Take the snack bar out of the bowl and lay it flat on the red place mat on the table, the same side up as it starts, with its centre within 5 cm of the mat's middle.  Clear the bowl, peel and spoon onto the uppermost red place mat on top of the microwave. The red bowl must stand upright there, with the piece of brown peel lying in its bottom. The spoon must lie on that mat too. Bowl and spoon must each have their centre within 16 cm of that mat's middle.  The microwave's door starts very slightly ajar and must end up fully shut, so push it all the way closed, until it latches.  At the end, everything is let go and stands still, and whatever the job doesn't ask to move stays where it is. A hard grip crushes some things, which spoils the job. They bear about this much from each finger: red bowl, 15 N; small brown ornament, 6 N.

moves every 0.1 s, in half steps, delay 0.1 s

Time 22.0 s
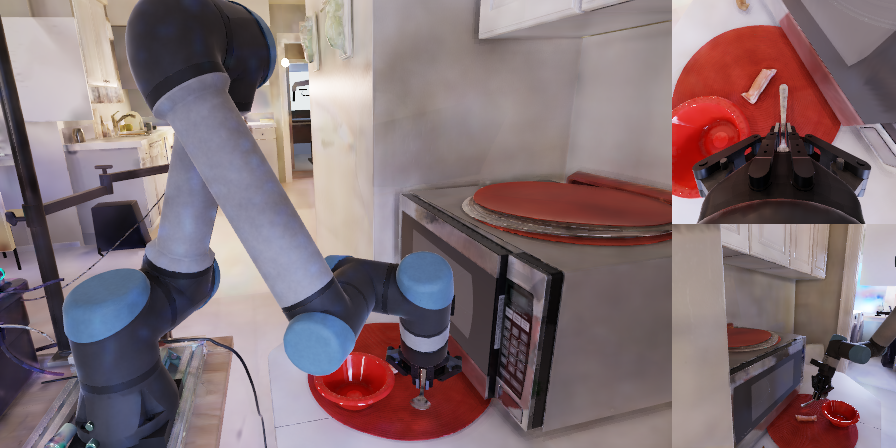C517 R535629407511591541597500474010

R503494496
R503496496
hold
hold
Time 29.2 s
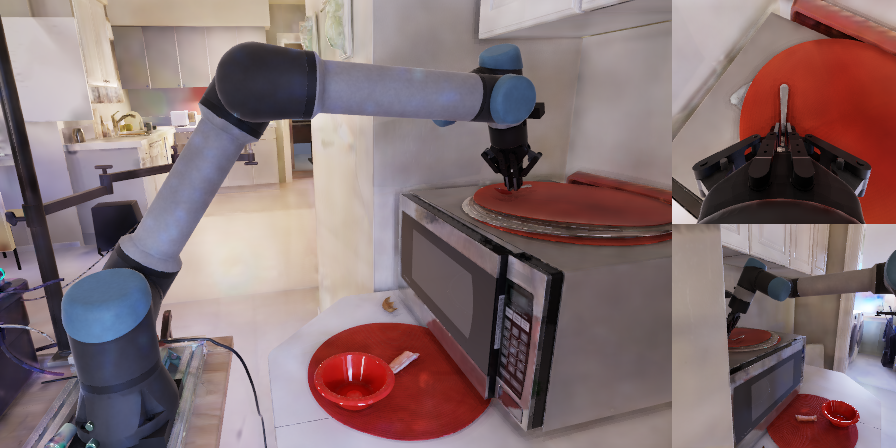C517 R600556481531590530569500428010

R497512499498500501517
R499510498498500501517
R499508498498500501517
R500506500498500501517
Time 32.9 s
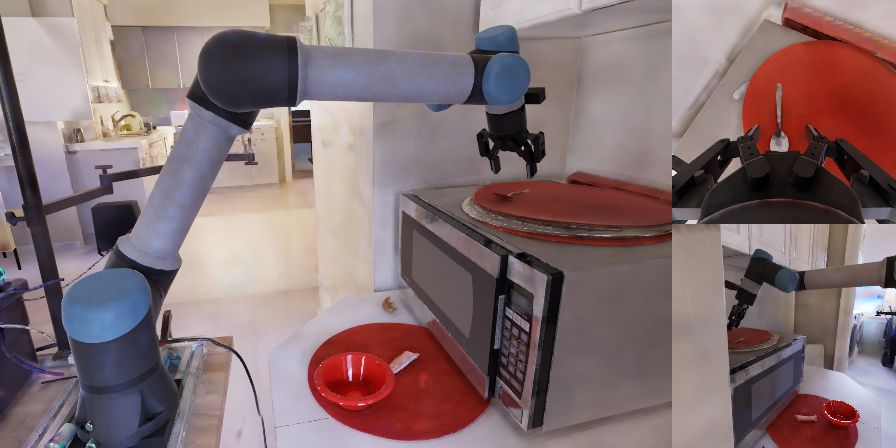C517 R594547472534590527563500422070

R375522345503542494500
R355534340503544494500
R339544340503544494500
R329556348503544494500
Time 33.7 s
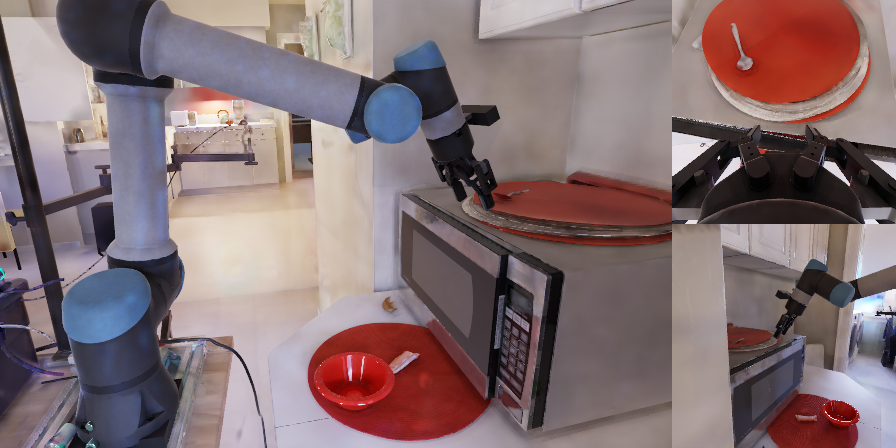C517 R560556437546587515533499406070

R401548441503522496500
R434534463501514497500
R461522478502508499500
R480514488
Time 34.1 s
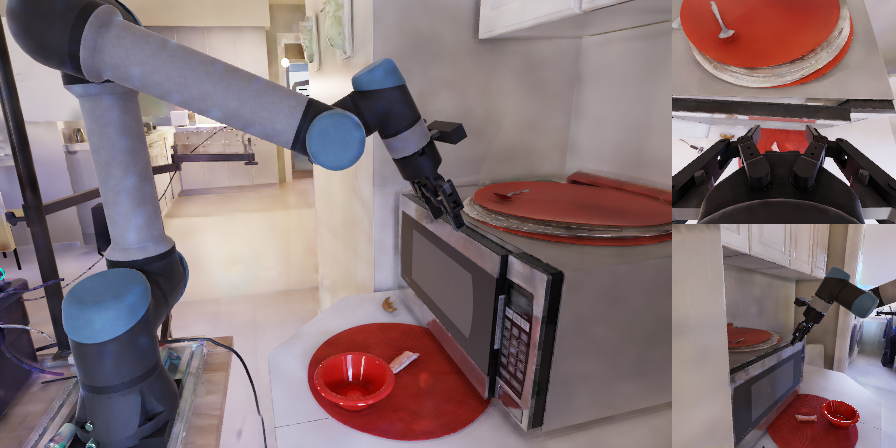C517 R548561430548587512525500403070

R490508494
R494506497
R496504500
R497504499
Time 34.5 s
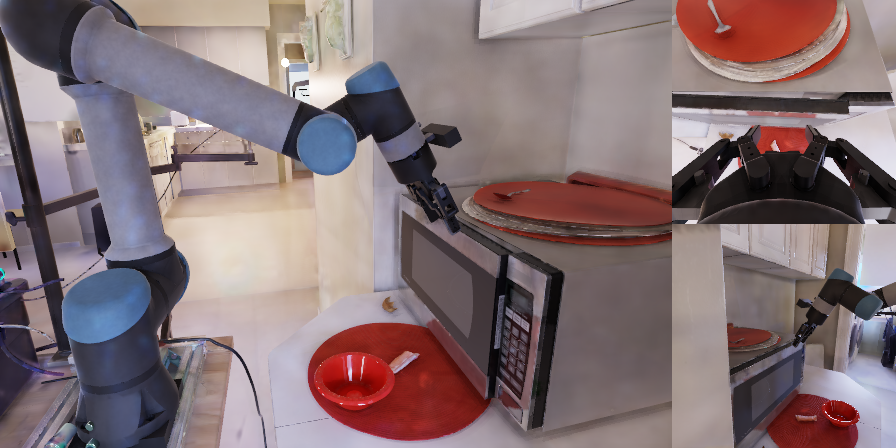C517 R547562429549587512524500403070

hold
hold
hold
hold
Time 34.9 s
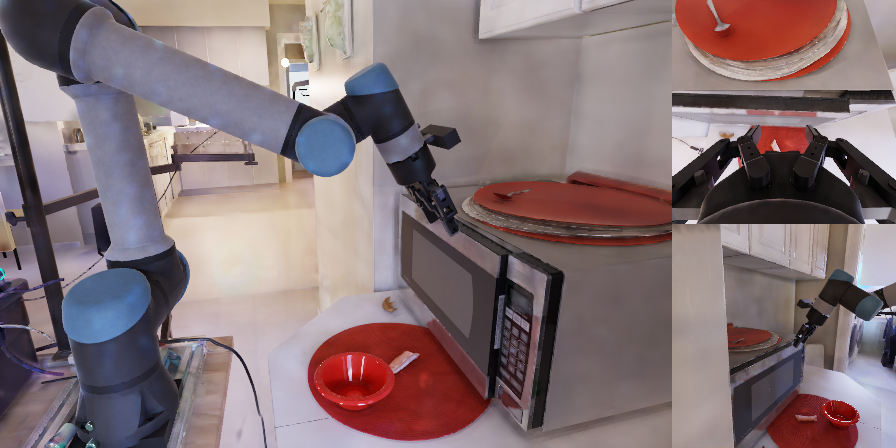C517 R547562429548587512524501403070

hold
R505510502500500491500
R511522503502500483500
R514532504504500475500
R515538503505500472500
R518540504509502470500
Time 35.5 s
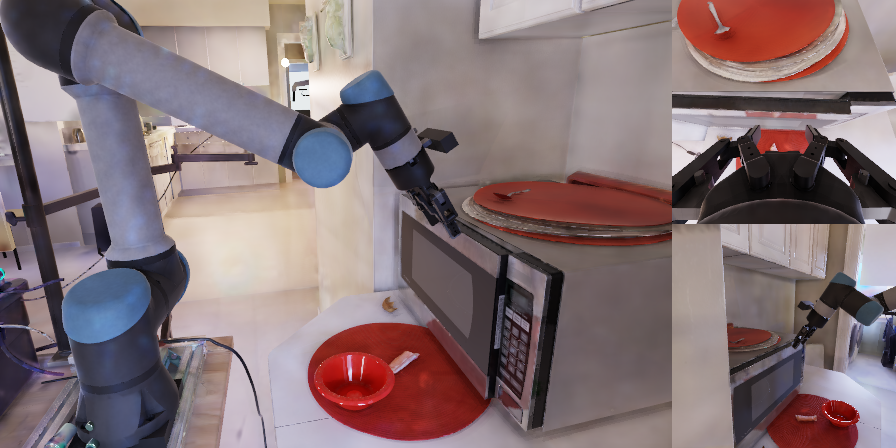C517 R548565430555583513524500403070

R520542503508502468500
R523544504509502467500
R518536504506500474500
R521526505504500482500
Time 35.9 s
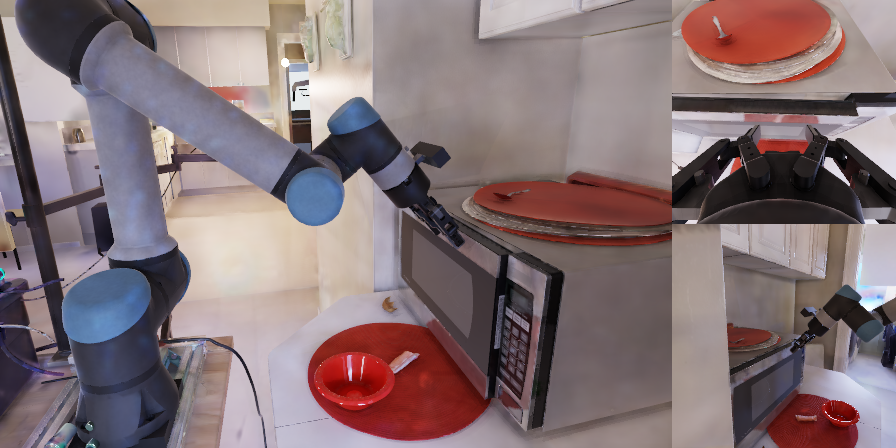C517 R551569430565574516523500403070

R523518504503500489500
R527512503
R530508504
R527506503
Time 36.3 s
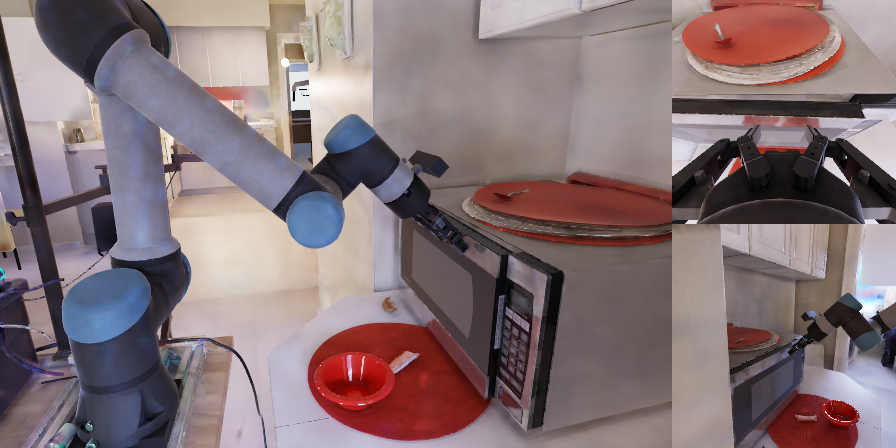C517 R553571430569571516523500403070

R523502504
R520502503
R516500505
R516498505
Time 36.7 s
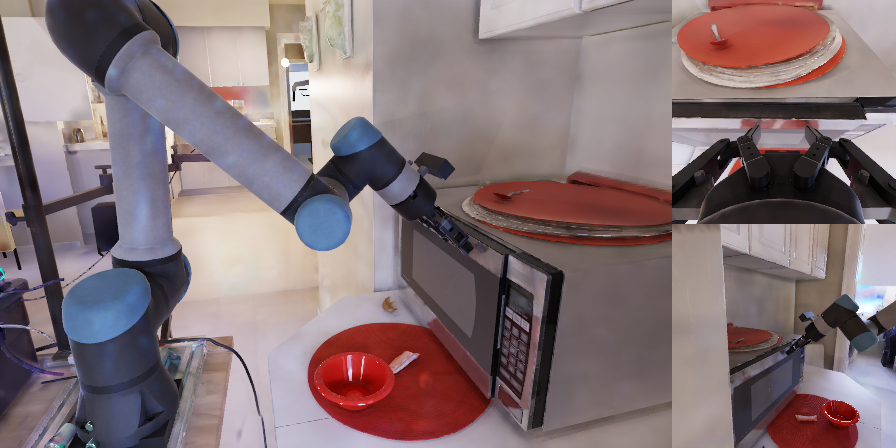C517 R556572430569571516523500403070

R516498505
R514498504
R511498503
R508498502
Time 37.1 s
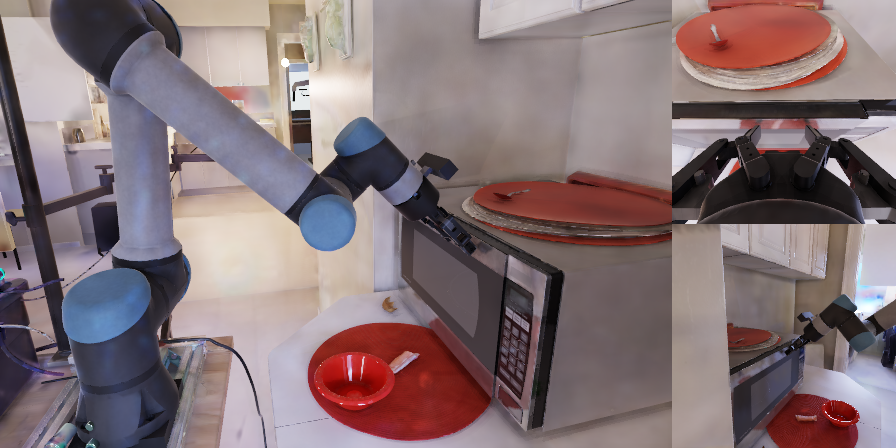C517 R557572431569571517523500403070

R507498501
R496490500498500505500
R485484497497502511500
R478482498496502514500
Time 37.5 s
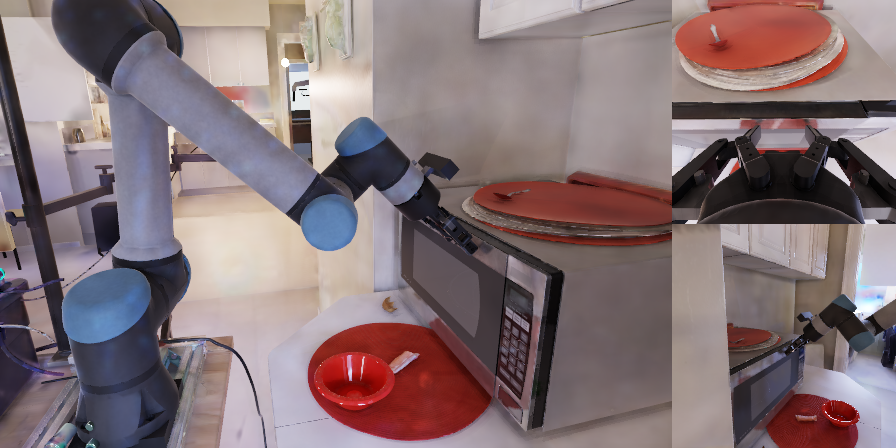C517 R557572431568572516523501403070

R470478496496502518515
R466476496495502519515
R466476496495502519515
R464474497495502519515
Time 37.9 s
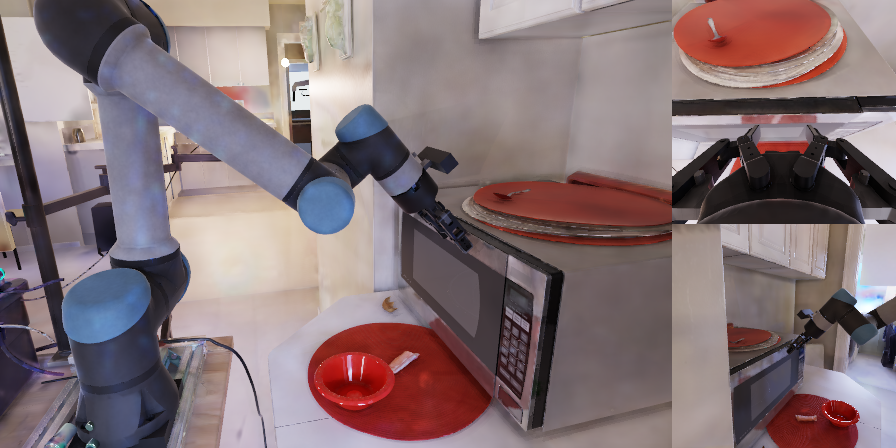C517 R553570430562577515522501402084

R463474495495502521500
R466476496495502519500
R463474495495502521500
R463474495495504521500
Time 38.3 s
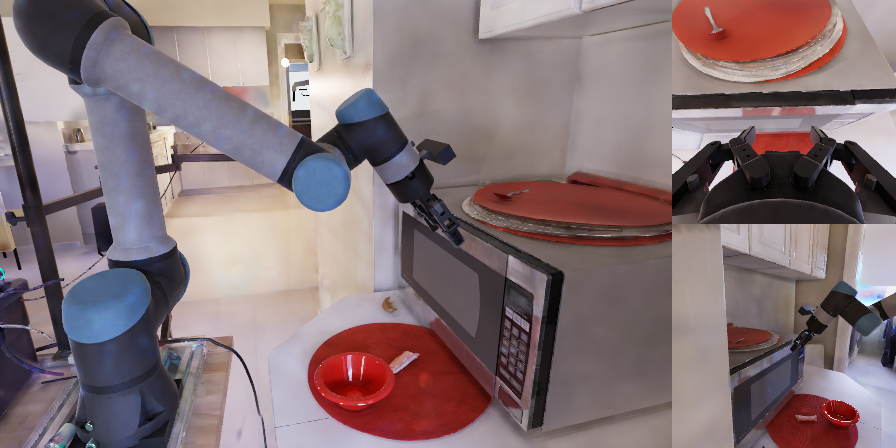C517 R549567429556582512521500402085

R466474496495502519500
R474480498496502514500
R484486500496502509500
R491490500
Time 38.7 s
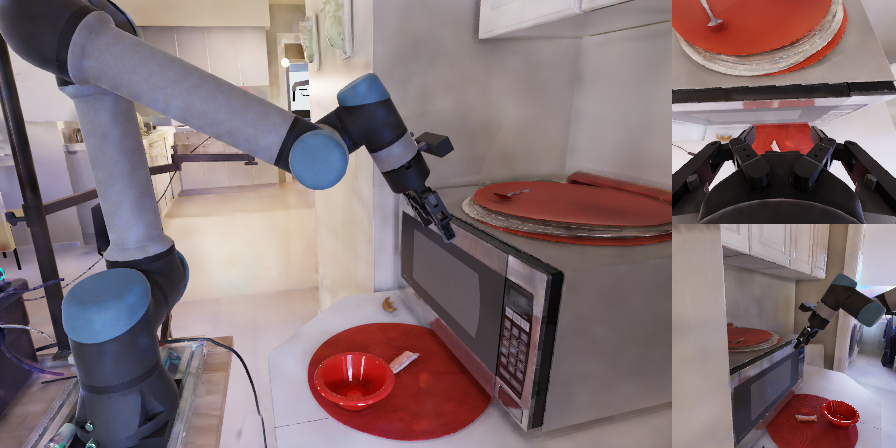C517 R545565429550586510520500402085

R496492500
R498494501
R499494503
R499496503
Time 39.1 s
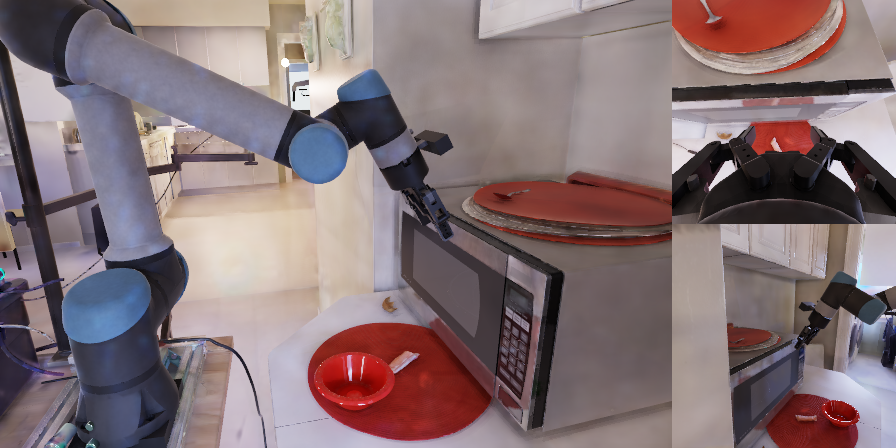C517 R544564429549587509519500402085

hold
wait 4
R505514513
R513550552502500504500
R520606610501502506500
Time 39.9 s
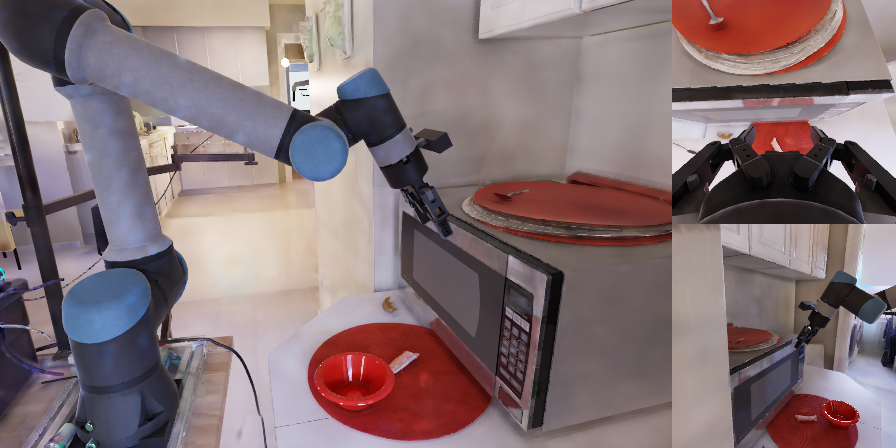C517 R544565430549587509519500402085

R517672676502504508500
R512654658501504506500
R490700702499506507500
R485654655500506504500
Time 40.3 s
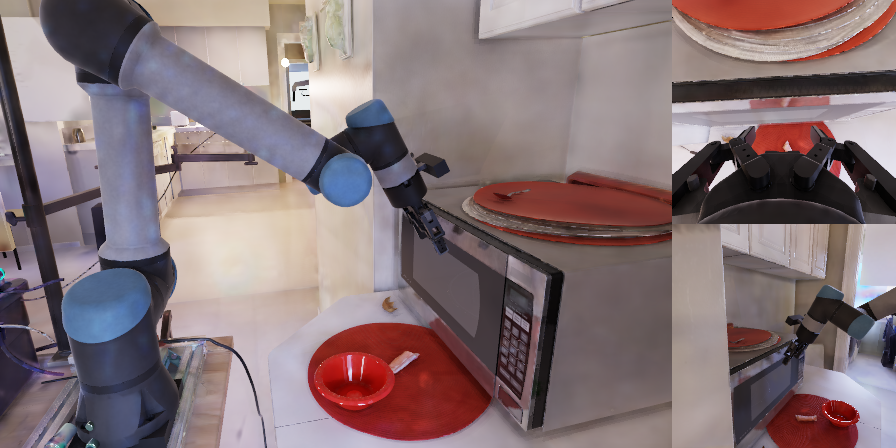C517 R547582448547588509518501402085

R455696692497506504500
R459652646
R428692677498506501500
R439650634
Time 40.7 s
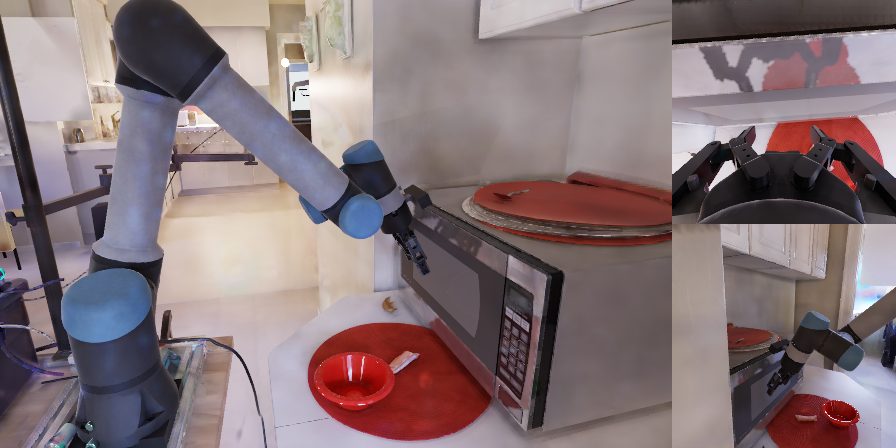C517 R542602468545589508516500401085

R412676651
R398678643499504498500
R403658622
R425618587
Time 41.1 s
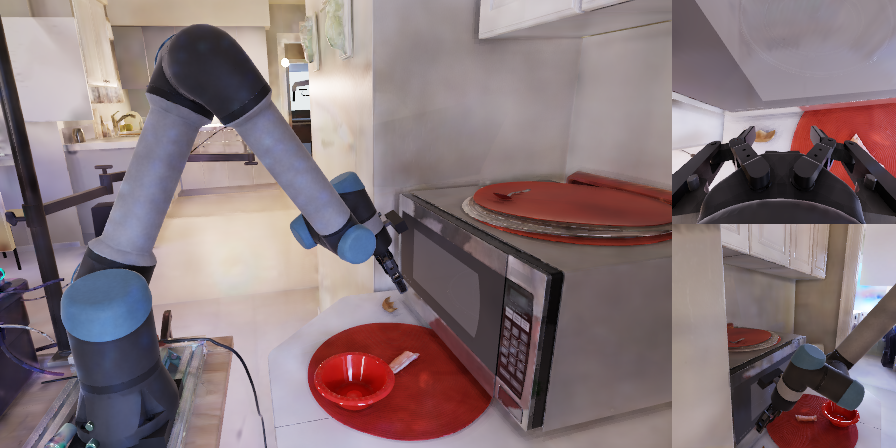C517 R532622486546589506514500401085

R449574553
R472542527
R486522512
R494512506
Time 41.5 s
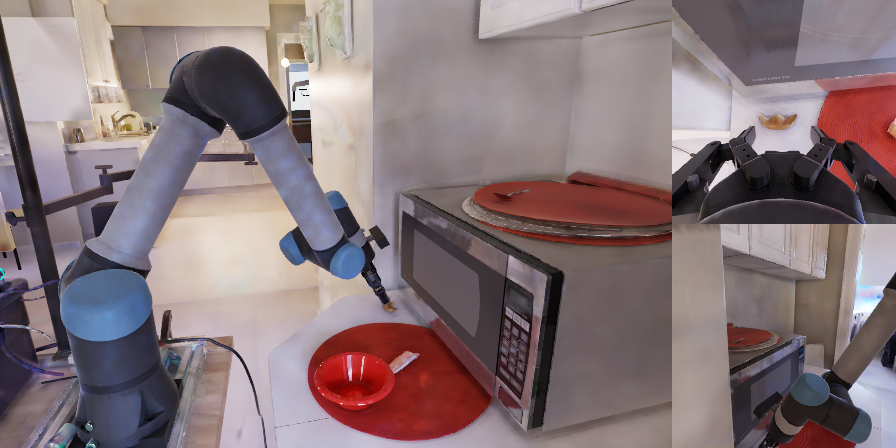C517 R526631493546588506513500401085

R496508502
R498506501
hold
hold
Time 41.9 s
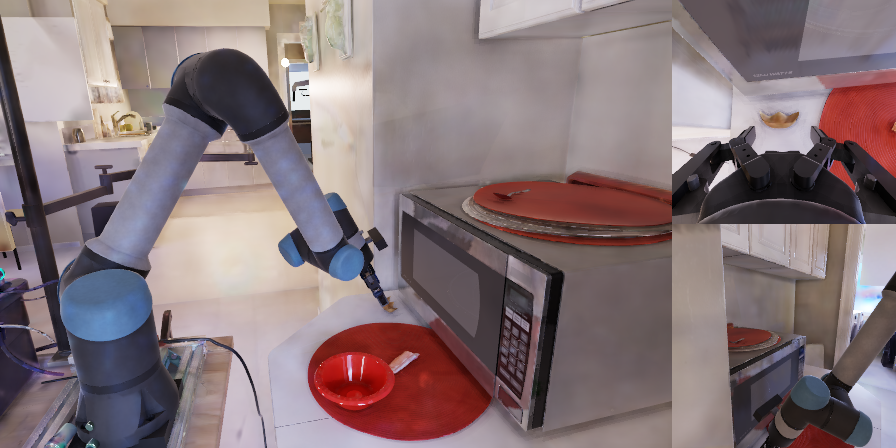C517 R526632493546588506513500401085

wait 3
R513500502
R523502508500502500500
R534506511
R531506510
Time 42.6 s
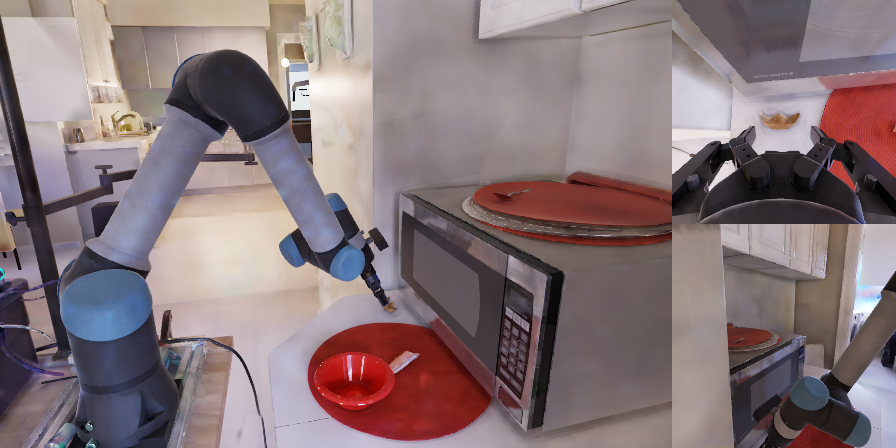C517 R527632494546588506513500401085

R534510511
R535512513500502500500
R537514514
R531512510
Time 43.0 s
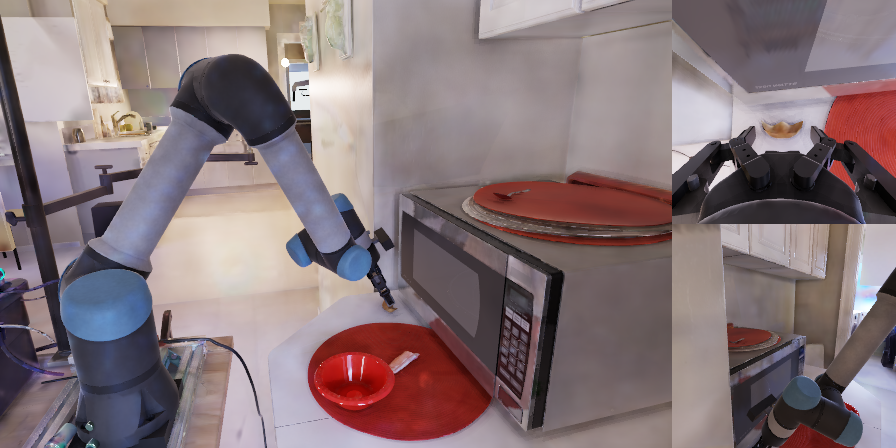C517 R532633496547588506513500401085

R524520507
R518530504
R513534502
R507534501
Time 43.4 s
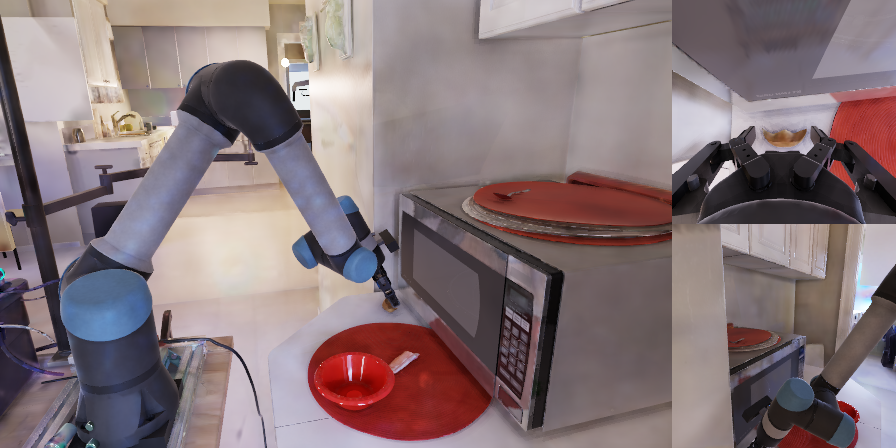C517 R534635497547588506512500401085

R504530500
R504522498
R502514499
R502508499500502500489
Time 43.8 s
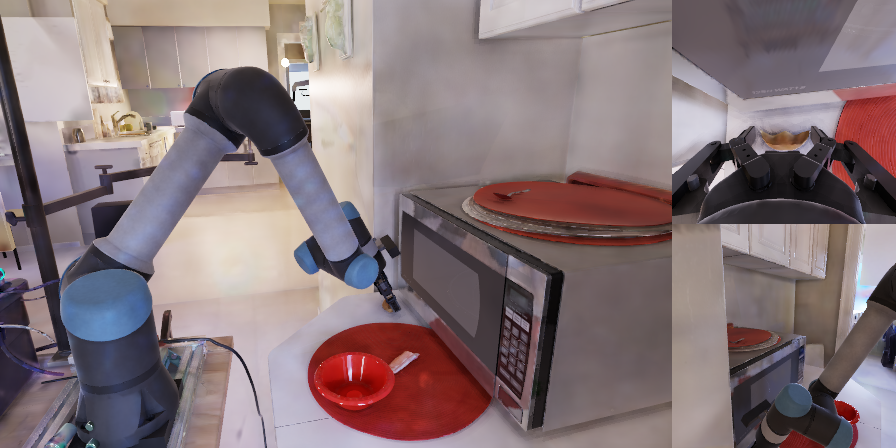C517 R535639497547588506512500401085

R502504499500502500489
R502502499500502500489
hold
hold
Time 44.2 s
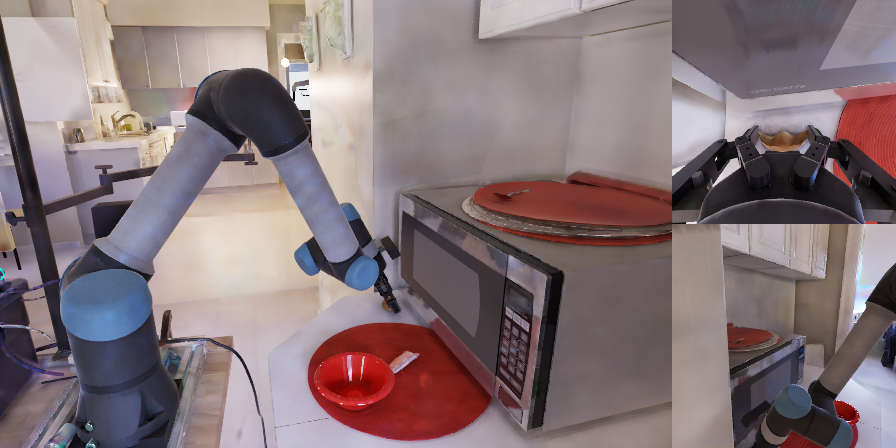C517 R535639497547588505511500401074

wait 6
R499492498
R499482498
R495470498
R492458498
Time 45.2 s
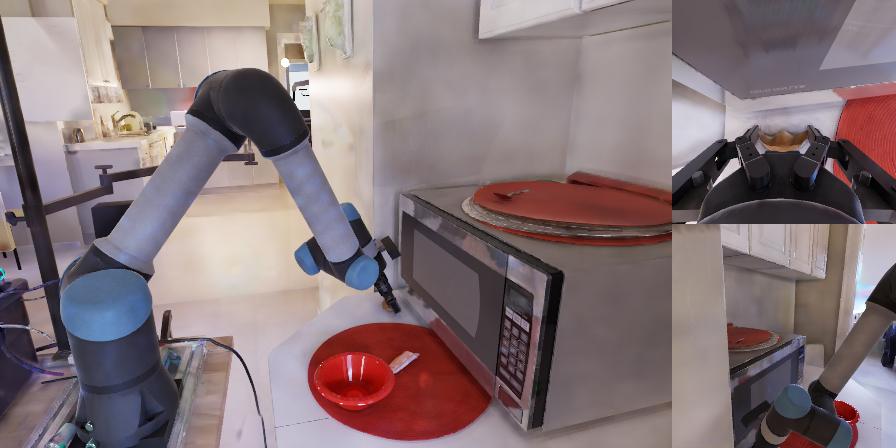C517 R535638497546588505511500401074

R489452497
R490458499
R487456498
R487456498
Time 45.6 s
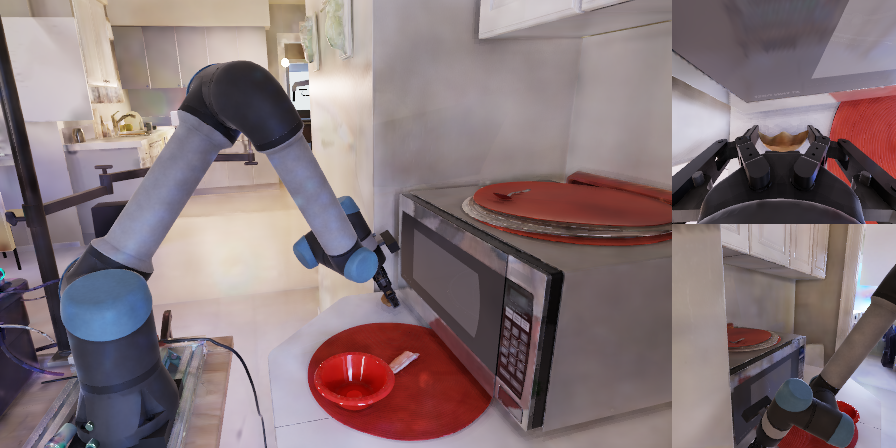C517 R534634496546588505511500401074

R485452497
R487458498
R490468499
R493478499
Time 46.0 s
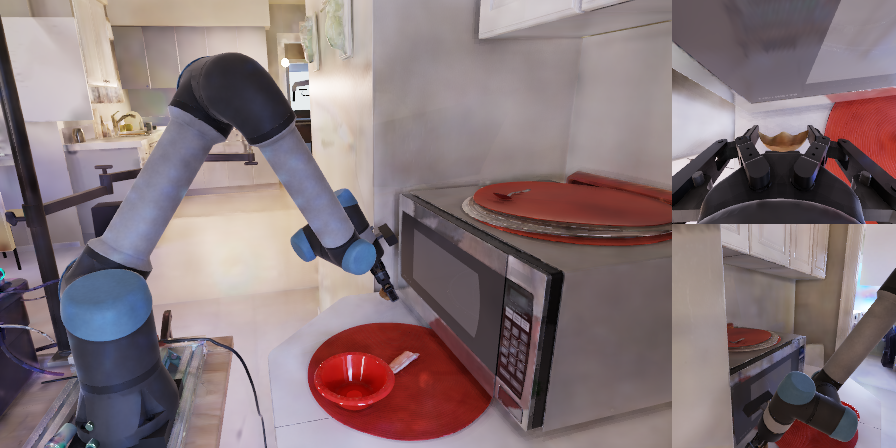C517 R533629496546588505511500401074

R496486500
R496490500
R496494500
R498496501
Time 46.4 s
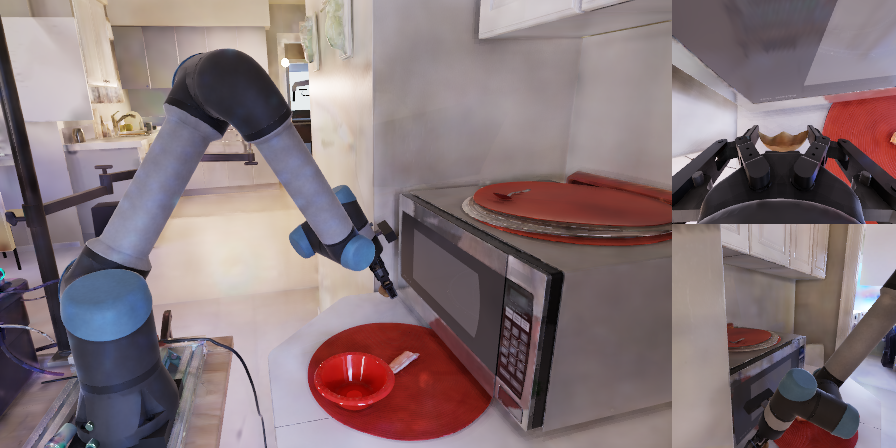C517 R532627496547588505511500401074

hold
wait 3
R504500482499502503500
R512494434498508508500
R516486363496518518500
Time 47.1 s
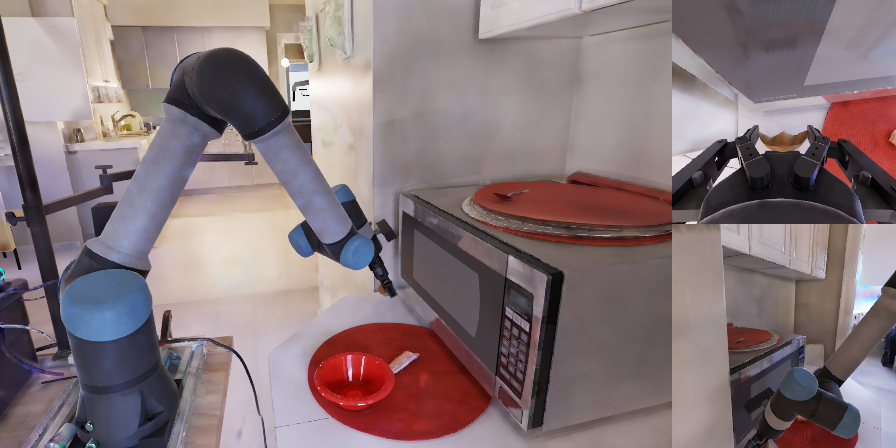C517 R532627495546589505511500401074

R514476285497532527500
R495470215498542538500
R490474259500536532500
R458476230501544538500
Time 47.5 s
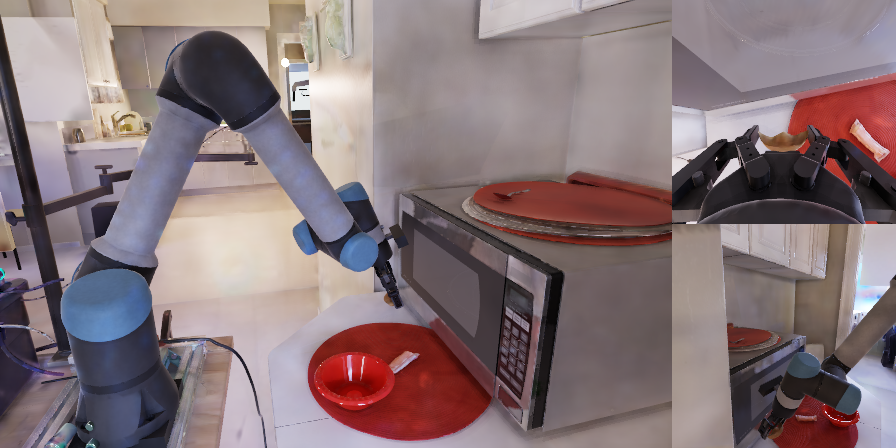C517 R534624469536593498498499400074

R423478220505548543500
R429484276505540534500
R397486271509546536500
R373490287511548537500
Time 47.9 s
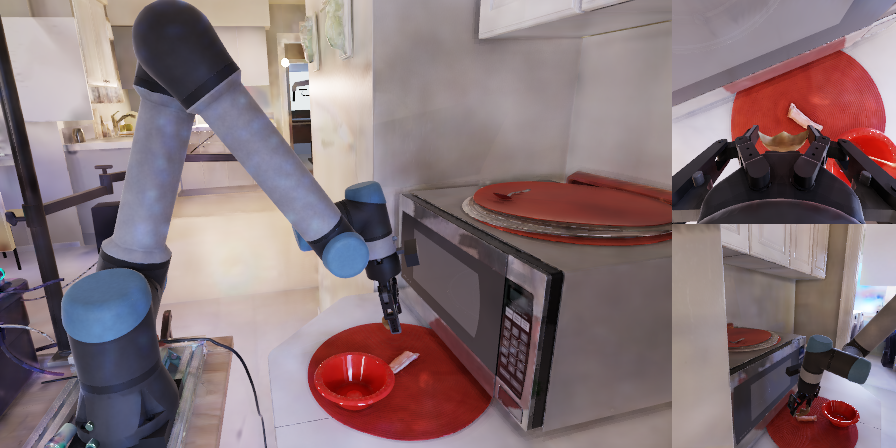C517 R526622439520598494480498402074

R356494301514550538500
R356498330517546534500
R380502374515536528500
R415502421511524519500
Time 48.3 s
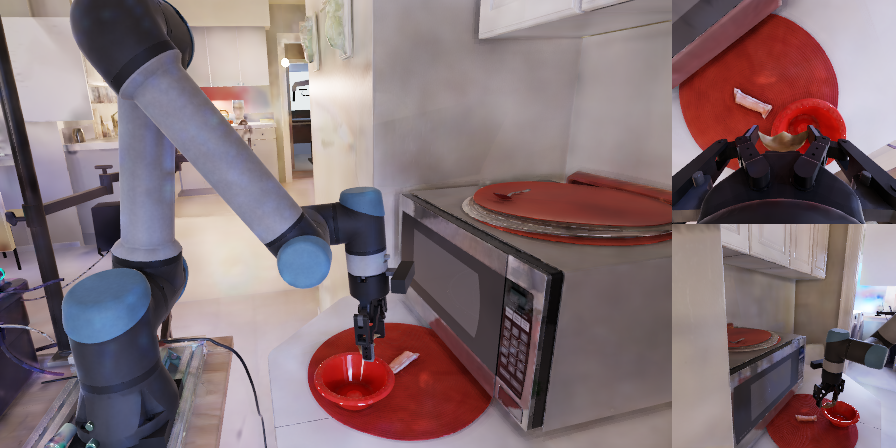C517 R510621416505600497461499408074

R449502457506514511500
R472502479503508505500
R488502491
R495502496
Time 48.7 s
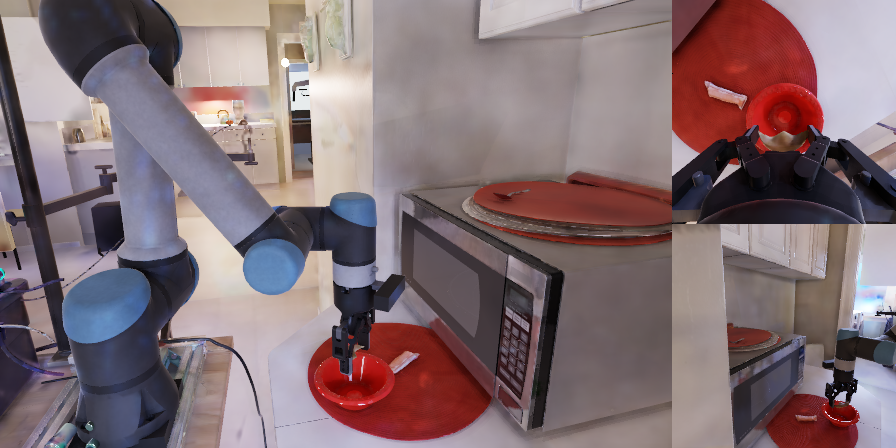C517 R504621411500600499456499410074

hold
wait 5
R500512500
R502524499
R502534499
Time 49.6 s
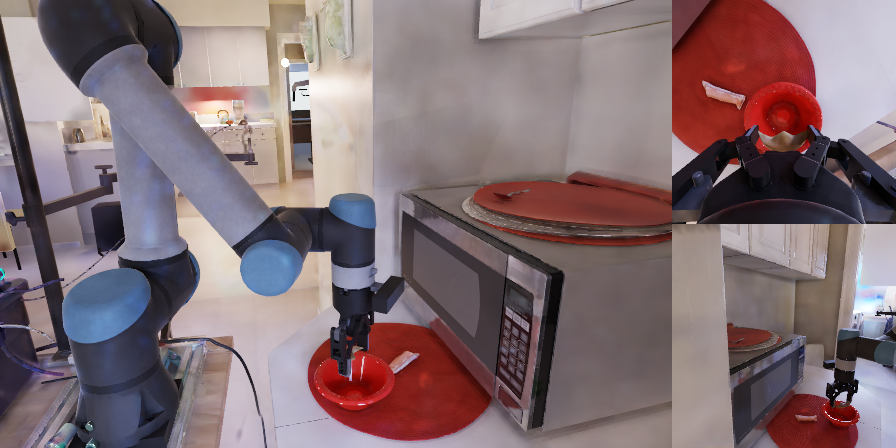C517 R504622410500600500455500410074

R502534499
R502538499
R502542499
R502542499
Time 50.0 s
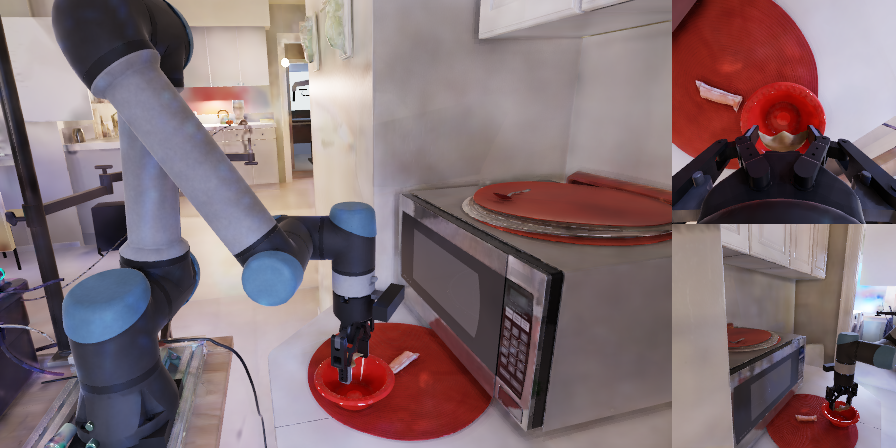C517 R504626410500600500455500411074

R502536499
R500532500
R500526500
R500524500
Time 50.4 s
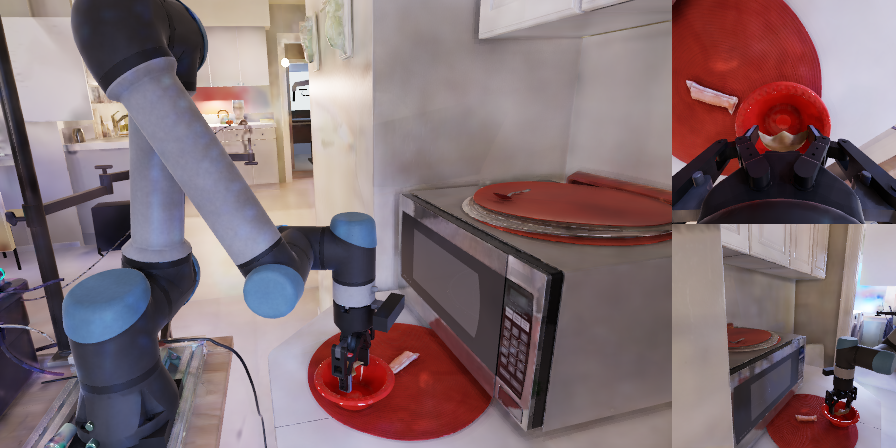C517 R504630410500600500455500411074

R500516500
R500512500
R500506500500500500505
R500504500500500500505
